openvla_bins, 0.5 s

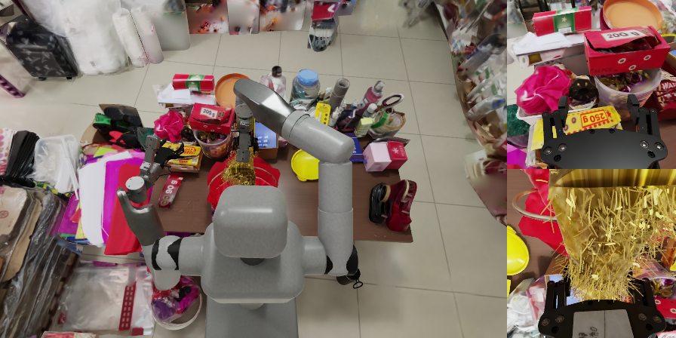R -30 -70 1098, -1 55 84, -100 -2 0, 58. L -323 -99 1153, 28 -68 67, 96 27 -13, 70. Camera 1239, 1 -47 -88

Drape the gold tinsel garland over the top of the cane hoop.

128 131 140 121 128 128 63 128 128 128 128 128 128 255
